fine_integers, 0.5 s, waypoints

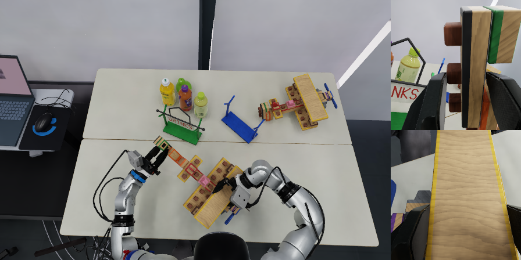R 220 -24 174, -36 67 -65, 51 73 46, 63. L 371 176 237, 75 -64 18, -65 -65 39, 32. Camera 41 49 1048, 44 2 -90, 2 -100 -2
22019,-2384,17360,-5150,-23939,-8524,6322,37120,17605,23689,15961,-2335,16438,3188

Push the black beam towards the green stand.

22018,-2383,17359,-5139,-23937,-8530,4816,36033,16792,24757,16091,-4292,18250,3102
